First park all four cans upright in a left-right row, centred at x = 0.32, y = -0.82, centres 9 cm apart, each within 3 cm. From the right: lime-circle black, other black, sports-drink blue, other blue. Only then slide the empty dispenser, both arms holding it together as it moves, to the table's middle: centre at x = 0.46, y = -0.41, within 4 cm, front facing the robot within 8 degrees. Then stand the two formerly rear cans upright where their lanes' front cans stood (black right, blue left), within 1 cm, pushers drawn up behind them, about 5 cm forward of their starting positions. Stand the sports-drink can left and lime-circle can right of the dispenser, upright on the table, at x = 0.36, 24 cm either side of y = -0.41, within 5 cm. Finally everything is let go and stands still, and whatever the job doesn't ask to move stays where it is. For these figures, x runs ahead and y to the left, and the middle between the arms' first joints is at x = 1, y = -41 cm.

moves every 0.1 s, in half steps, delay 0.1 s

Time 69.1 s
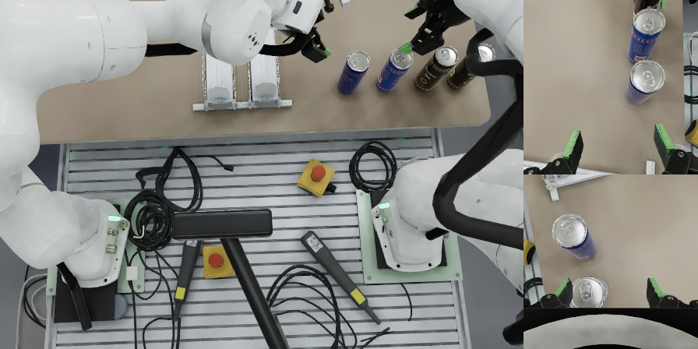C577 R587708373456590507518501598080e609618251 L545710371556582512521500402080e421618300

R565500479500478504500 L563498480
R541502487499488502500 L540500491
R533502491499488502500 L532500495
R533502491501486503500 L531498492
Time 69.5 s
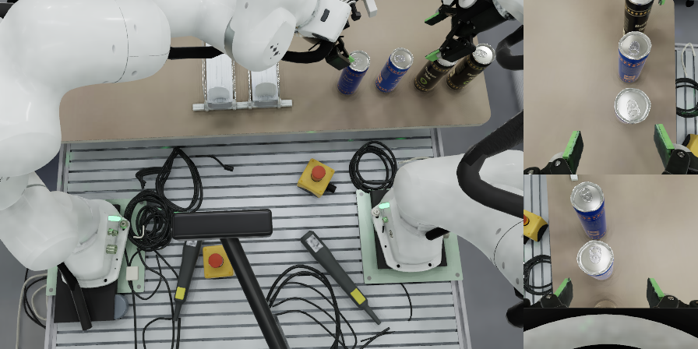C577 R596708370454589502506500600080e611618252 L554709369556582512521500402080e426620302

R542502490499488504500 L539498487
R531500492500490500500 L529500491
R521502495500492500500 L520502497
R518502496499494502500 L517500494
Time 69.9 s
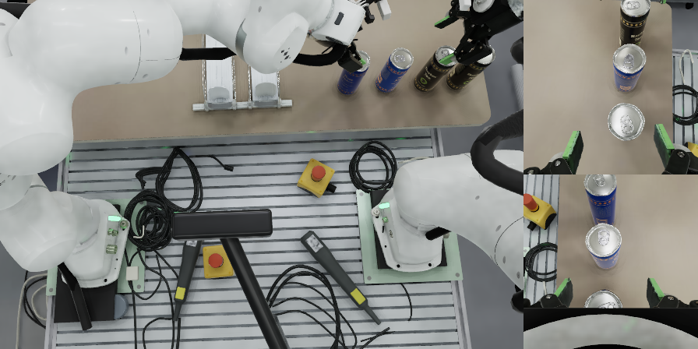C577 R602708368453588499499500600080e612617253 L560709366556582512521500402080e429622303

R521502495499494502500 L519500494
R518500496500494500500 L514500497
R514500497500494500500 L514502497
R517502495 L515502495
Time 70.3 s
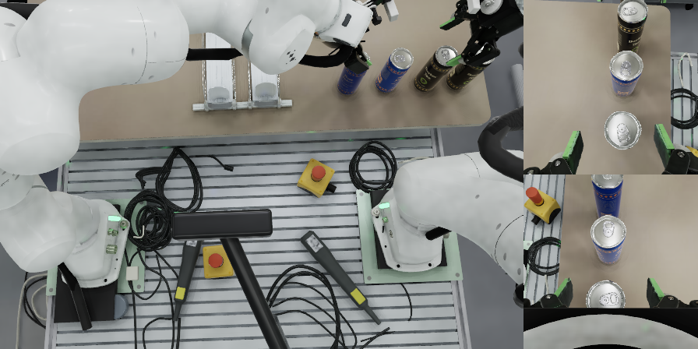C577 R605708367452588498495500600080e612617254 L563709365556582512521500402080e431623304

R516502497500496500500 L515500495
R509502499 L509500499
hold
hold
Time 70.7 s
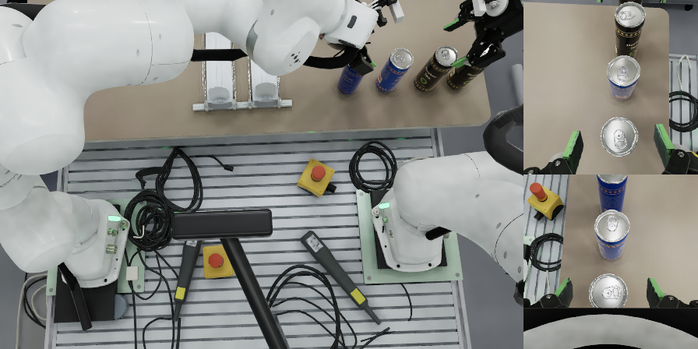C577 R607709366452587497493500600080e613617254 L565709365556582512521500402080e432623304

hold
hold
hold
hold
hold
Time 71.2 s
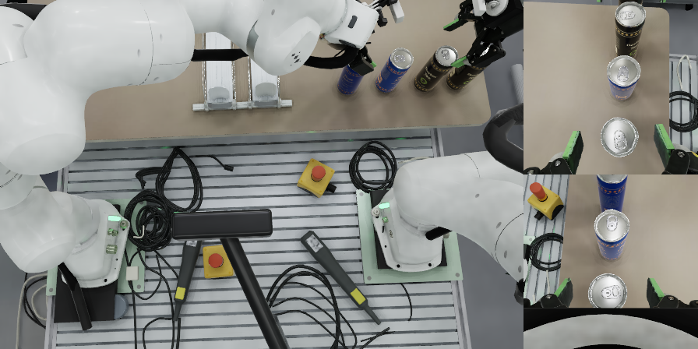C577 R607709366452588497493500600080e613617255 L565709365556582512521500402080e432624304

R502518501 L500520500
R502536501 L500542500
R500550500 L500554500
R497542501 L501544498
R499532502 L501530498
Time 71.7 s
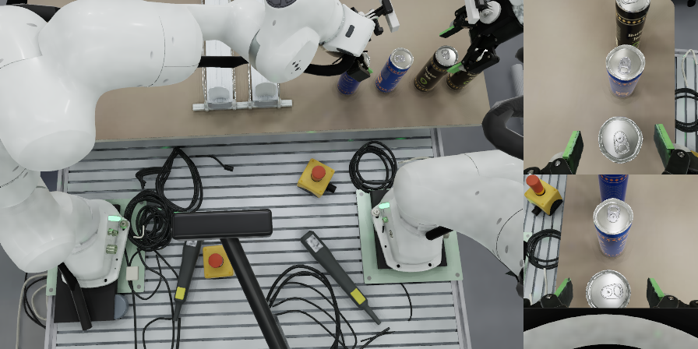C577 R607717366452588496493500600080e613616258 L565718365555582512522500402080e435626306

R499524502 L500522500
R499520502 L500522500
R497516501 L500518500
R497514501 L500514500
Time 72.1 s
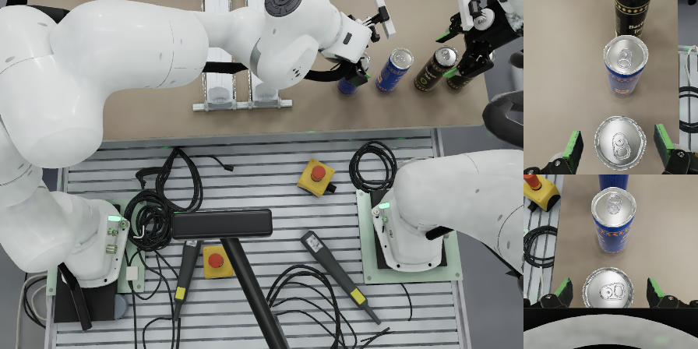C577 R608721366452588496493500600080e613615260 L565723365555582512522500402080e436627307

R497514503 L500512500
R499514504 L501514498
R499514502 L500516500
R497510501 L500512500
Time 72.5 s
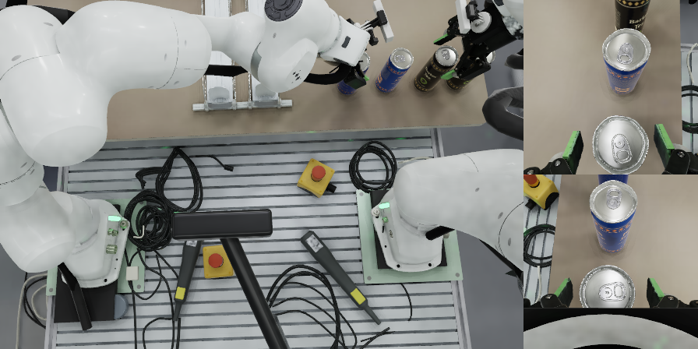C577 R608724366452588496493500600080e613615261 L565726365555582512522500402080e437628308

R497504501
hold
hold
hold
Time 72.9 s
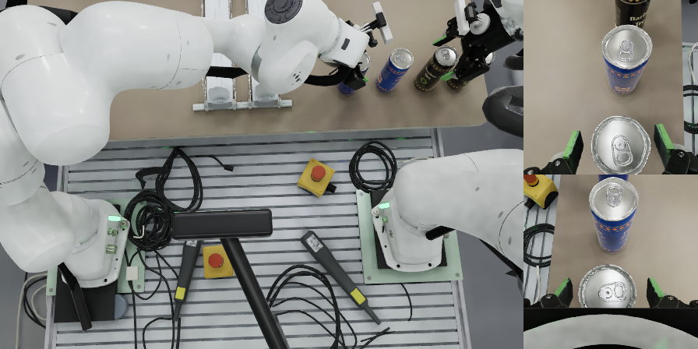C577 R608724366452588496493500600080e613614261 L565727365556582512522500402080e438628308

hold
hold
hold
hold
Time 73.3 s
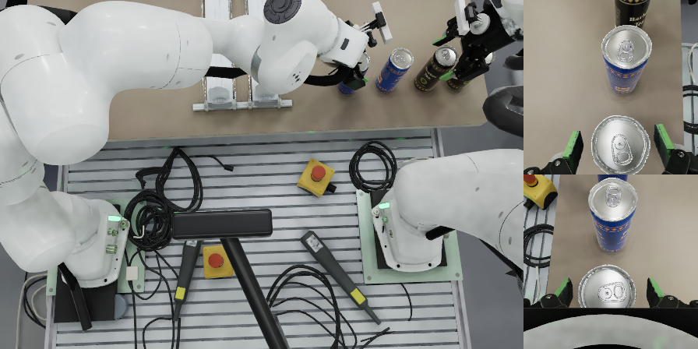C577 R607724366452588497493500600080e614614261 L565727365556582512522500402080e437628308

R500500500500500500460 L500500500500500500460
R500500500500500500460 L500500500500500500460
R500500500500500500460 L500498500500500500460
R500500500500500500460 L500498500500500500460
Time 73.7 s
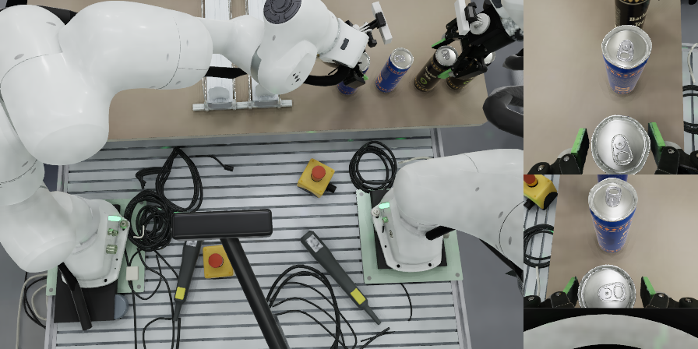C577 R607724366452588497493500600059e614614261 L565726365556582512522500402059e437628308

R500500500500500500460 L500500500500500500460
R500500500500500500460 L498500499500500500460
R499478504500500500460 L498486499500500500460
R495454507500500500460 L500470500500500500460
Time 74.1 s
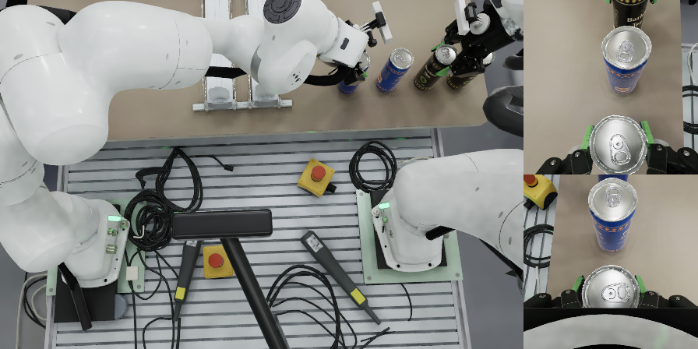C577 R607724367452588497493500600054e614615261 L565726365556582512521500402052e436627307

R485438524 L500442500
R477440540 L502424501
R472458552 L494422500
R473468550 L486426497
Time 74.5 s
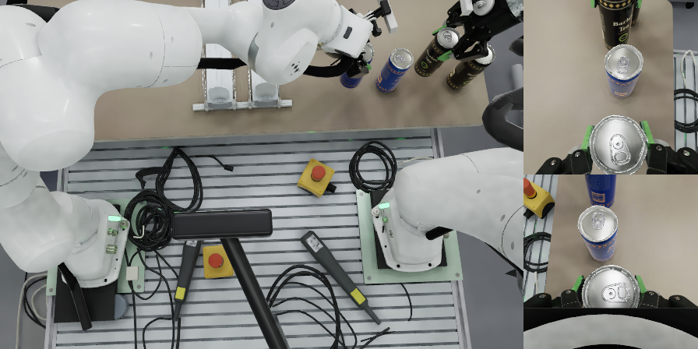C577 R603713374452588497493499600054e614614262 L565713364556582512521500402052e433624304

R484478532 L485450499
R476474532 L477458494
R465466538 L467464492
R446462538 L453464489500502500490
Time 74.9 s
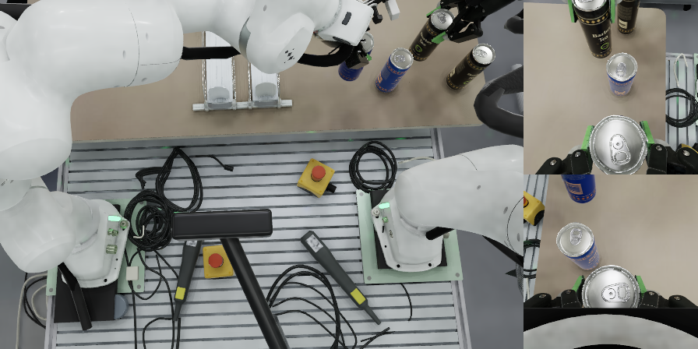C577 R598708382452587497493499600054e614613268 L560704363556582512521500402052e427620300

R441466527 L449470488
R438472507 L450488486
R436472500 L451494484500502500490
R433476490 L450494486
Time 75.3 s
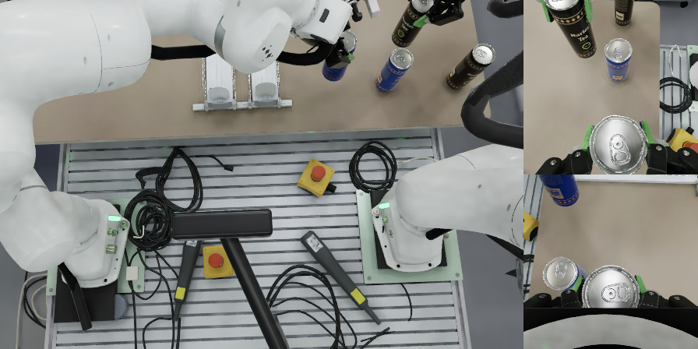C577 R585702385452588496492500600054e613612270 L549700360556582511520500402052e418616295

R433480486 L449494488501502498490
R432484481 L450496486
R433486480 L450498486501502498490
R437488475 L449496488
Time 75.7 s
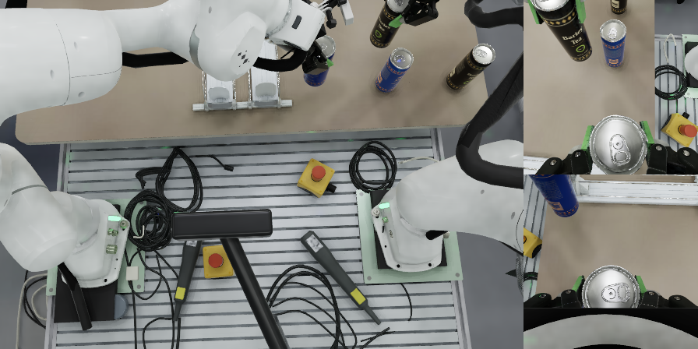C577 R571699381452588496492500600054e614613266 L538700358556582510518500402052e410613290

R438490471 L449496488500502500490
R437494468 L450496486500504500490
R438496466 L450496486
R438498465 L449496488
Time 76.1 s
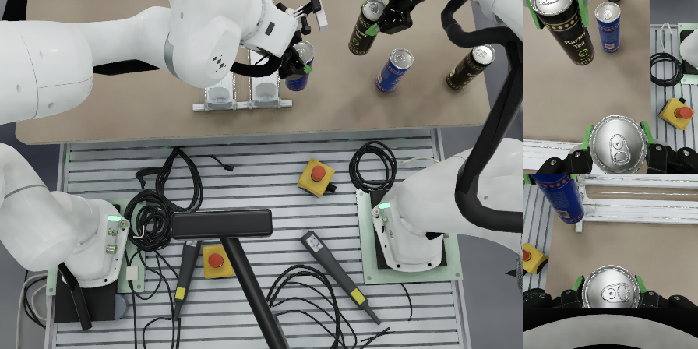C577 R558699375452588496492500600054e615615262 L528701355556582509516500401052e403611284

R439498463 L447496487
R439498463 L448496485501502498490
R440498465 L447498487
R440496465 L450496486498504499490
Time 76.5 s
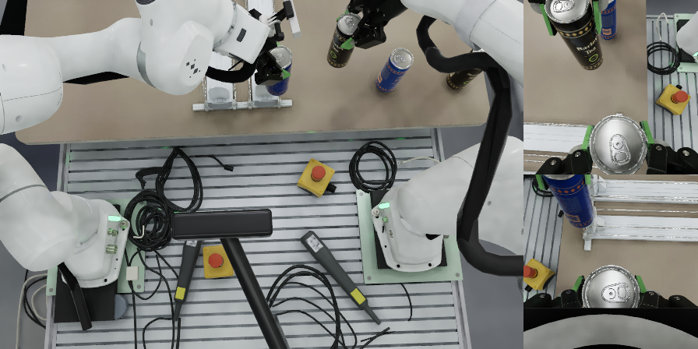C577 R545699367452588496492500600054e616616259 L516701352556582509516500401052e395611278

R438498465 L452496486
R439498463 L452494486
R441498463 L450498486501502498490
R440498465 L448496485
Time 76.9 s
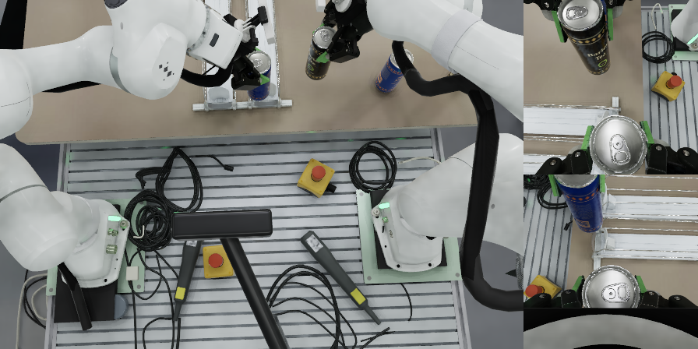C577 R532699360452588496492500600054e617617257 L506701349556582508514500401052e386612272

R440498465 L447494487
R438498465 L450496486500502500490
R442498466 L452498486
R463498480 L470496493
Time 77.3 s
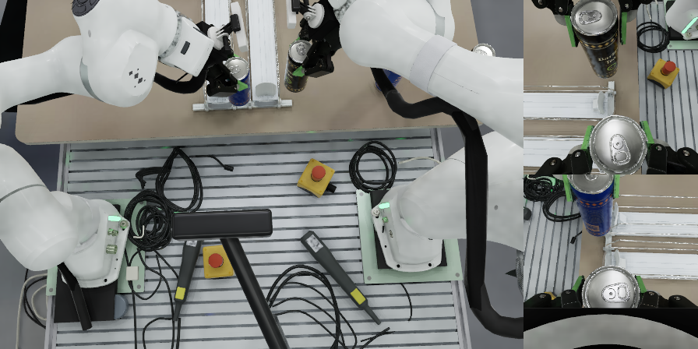C577 R520700352452588496492500600054e617617257 L495702346557582507513500401052e379614266

R469500486 L474494495
R469498486 L477496494500502500490
R463498480 L470496495
R471496485 L476494495
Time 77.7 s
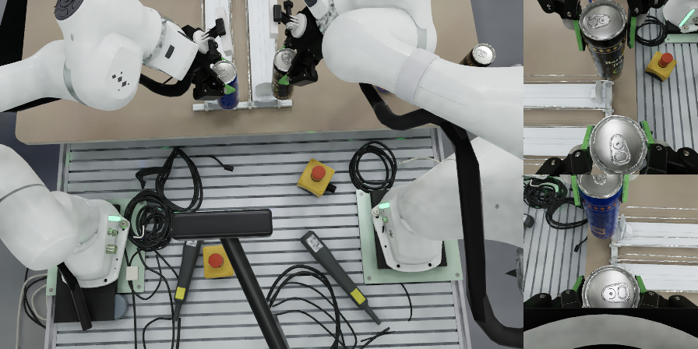C577 R514700349452588497493500600054e617616258 L490702345557582506512500401052e374615262

R480496491 L484494496
R481496493 L488496498
R482498491 L490496498
R486496493 L490496498
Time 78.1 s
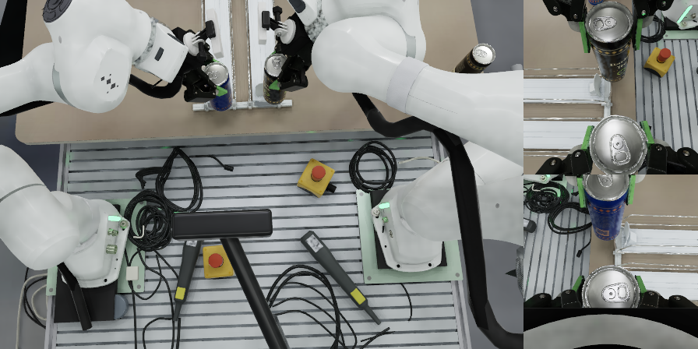C577 R510700347452588497493500600054e616616259 L487702344557582506512500401052e372617259

R486496493 L490496498500502500490
R485496494 L489494500
R485498494 L490494498e499504485
R490498498 L496494499e501504485
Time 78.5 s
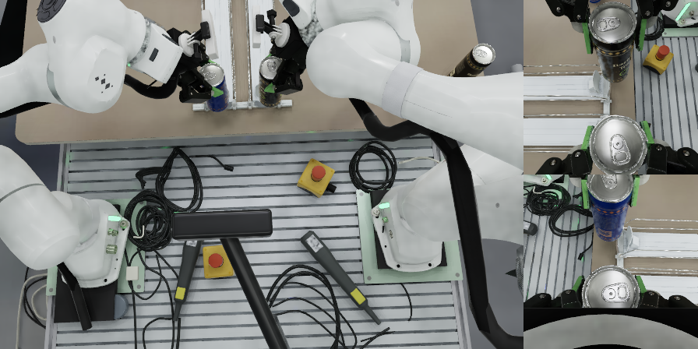C577 R508700345452588497493500600054e616616259 L485702344557582506511500401052e371617258

R494496500 L500494500
R497496501 L502494501
R498496499 L502494501
R498496499 L502494501
R498496499 L502496501
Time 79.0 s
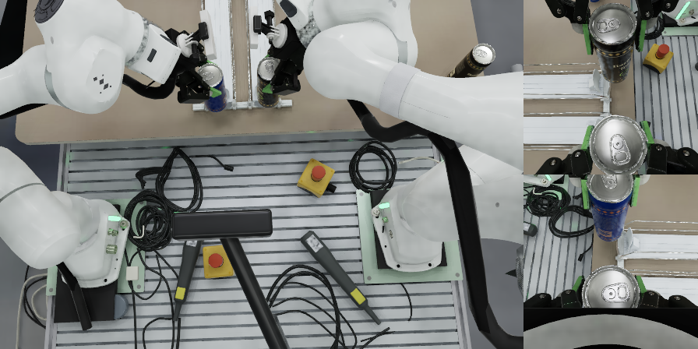C577 R508700345452588497493500600054e616615260 L485702344557582506511500401052e371618257

R498496499
hold
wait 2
R499520497 L503520499
R498540493 L503542499
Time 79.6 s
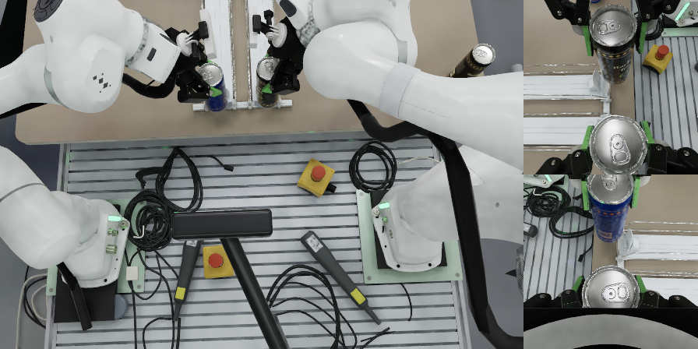C577 R507700345452588496493500600054e615615261 L485702343557582506511499401052e372617258

R497554503 L504556508
R495550513 L502552518
R497526531 L503526533
R497510542 L501510543
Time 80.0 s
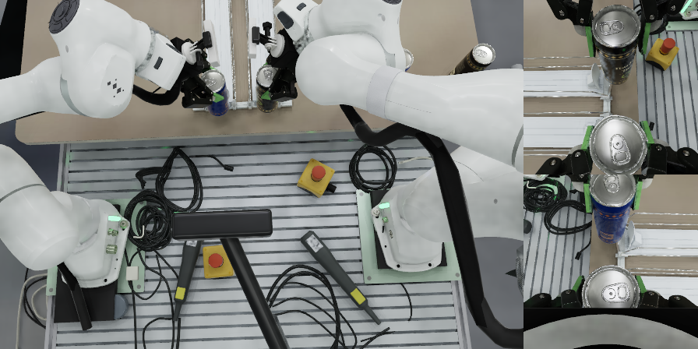C577 R507710347452588497493500600054e612613265 L485712346557582506511499401052e375615264

R495498547 L501498549
R497502548 L498502546
R499514538 L496514539
R499522532 L498522533
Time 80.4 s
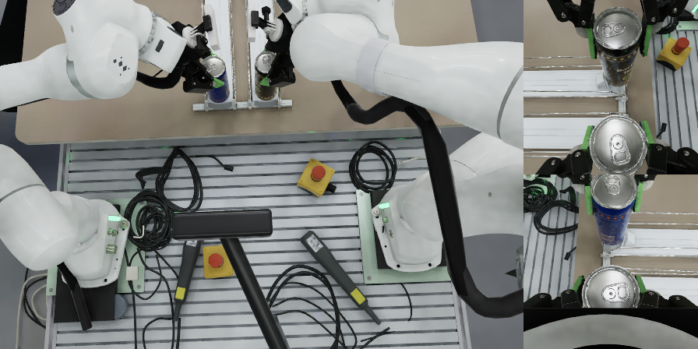C577 R507710356452587496493500600054e608611272 L485712356557582506511499401052e380613270

R498534516 L500532517
R497534508 L502532507
R500528500 L501528498
R501522496 L499524497
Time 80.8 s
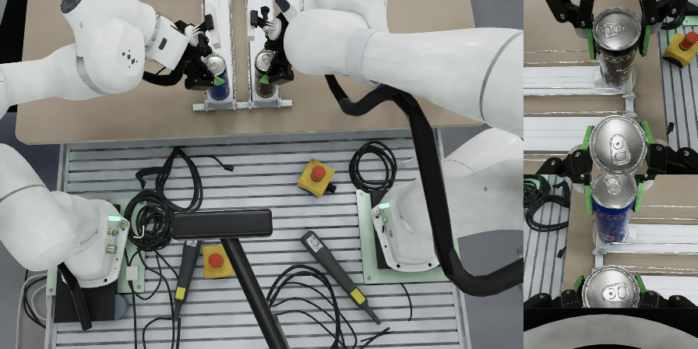C577 R506717358452588496493500600054e605610276 L485719357557582506511499401052e383612275

R500516496 L501518498
R500516496 L501516496
R500510500 L500508500
R501510498 L499508497
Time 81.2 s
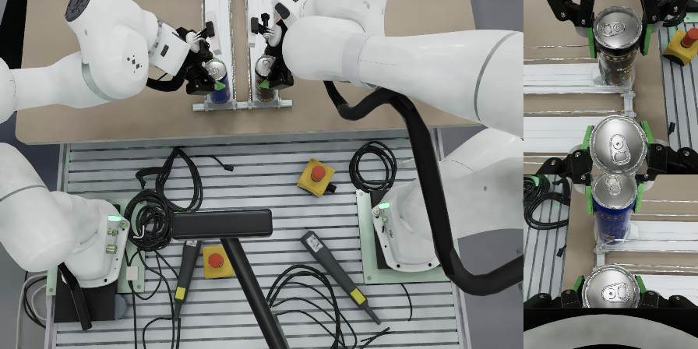C577 R507720357452588496493500600054e604610277 L485722356557582506511499401052e384611276

R500510494 L500510494
R499514491 L501514492
R500510494 L500510496
R501504498 L500504500
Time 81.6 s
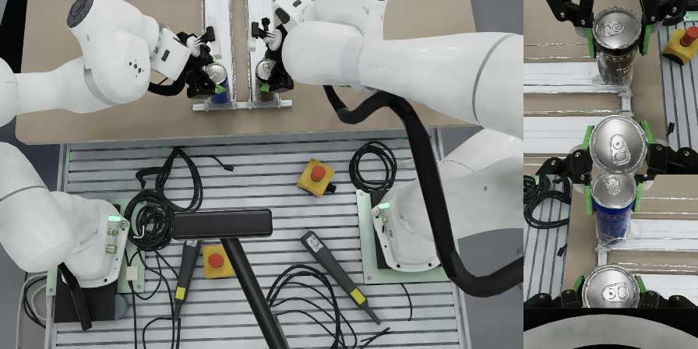C577 R507721355452588497493500600054e604610277 L485723355557582506511499401052e384611277

hold
hold
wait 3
R501502498500500500527 L500502500501500498528
R501502498500500500527 L500500500500500500528
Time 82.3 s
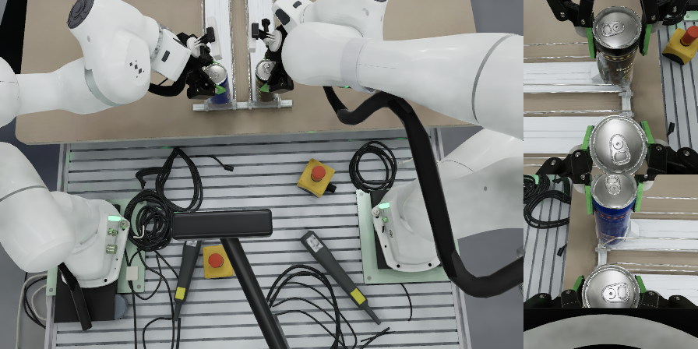C577 R507721355452588497493500600054e604610277 L485723355557582506511499401052e384611277

R500502500500500500527 L498500499500500500528
R499500502500500500520 L498500499500500500522
R500478500500500500512 L496484499500500500513
R500454500 L498464499500500500505
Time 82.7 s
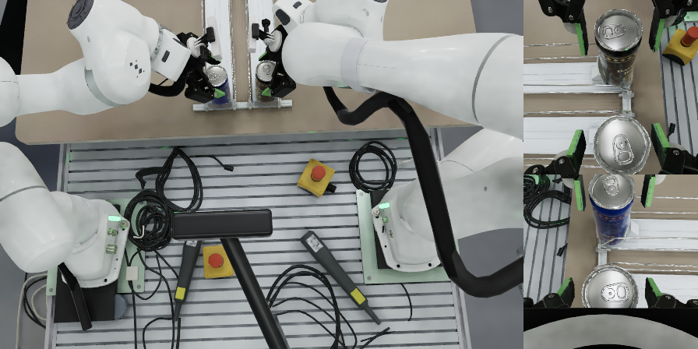C577 R506721355451587497493500600080e606610276 L485723355557582506511500401080e383612275

R513428500 L501434498
R525422501 L503420499
R547450505 L521434501
R562480506 L538458501
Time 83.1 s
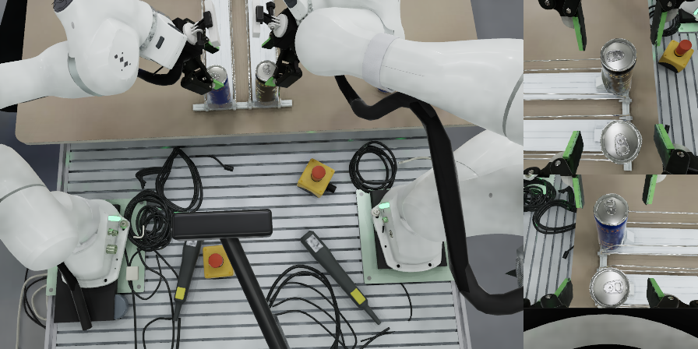C577 R510706356451587497493500600080e611612268 L486707355558581506511500401080e381612271

R574504508 L556490506
R571502505 L561498508499498502500
R571500505 L560504509
R573502505 L562502506500496500500
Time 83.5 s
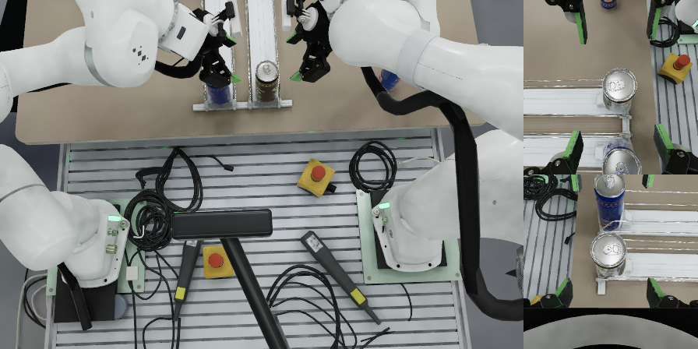C577 R525706357451587497493500600080e616615261 L498706356557582506512500401080e386611274

R573504505 L561502508
R573502505 L562502506
R571502505 L563502508
R573502505 L560502509500498500500
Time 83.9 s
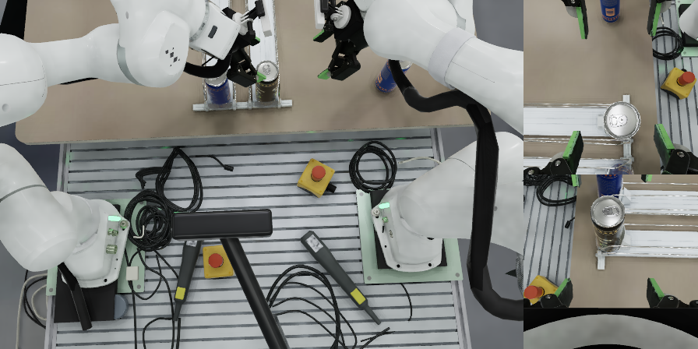C577 R539706359451587497493500600080e620618255 L511707358557582507513500401080e395611280

R573504505 L561504508
R573504505 L561504508500496500500
R570502507 L563502508
R571502505 L561502508
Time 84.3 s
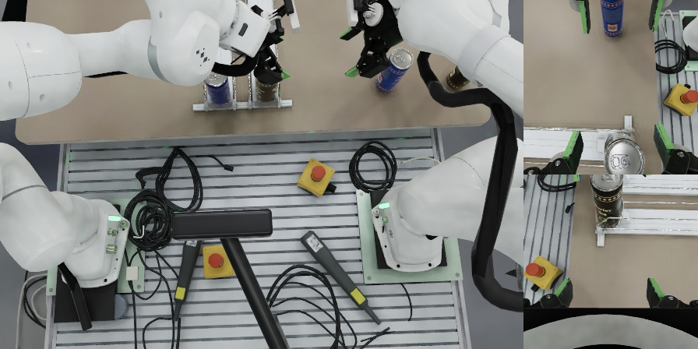C577 R553707360451587497493500600080e621621250 L523707359557582508515499401080e404611286

R573502505 L561502508
R573504505e487504484 L560504509502498501500
R573504505e484502490 L563502508
R573502505 L561504508500496500500
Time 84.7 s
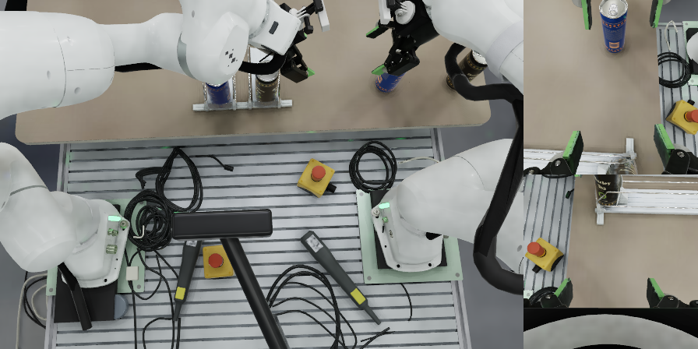C577 R568707361451587497493500600080e620623247 L536708360557582509515500401080e412613292

R573500505 L561502508
R570502507 L560502509
R572502507 L563502508
R572504507 L561502508500498500500
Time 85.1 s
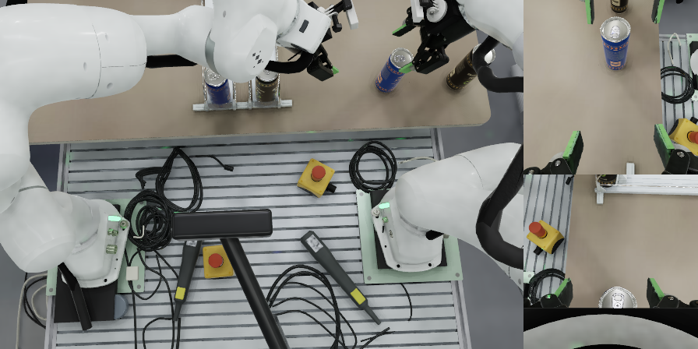C577 R582708363451587497493499600080e618622246 L549708362557582509517500401080e421617297

R572502507 L561504508
R573502505 L561502508500496500500
R573502505 L560504509
R573502505 L561504508
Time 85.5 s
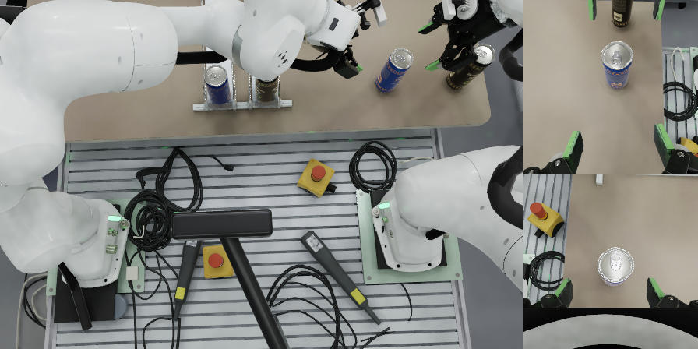C577 R596708364451587497493499600080e617621249 L561708363557581510519499402080e429621301

R572504507 L560502509
R572504507 L560502509501498503500
R573502505 L561502508
R571502505 L559502507
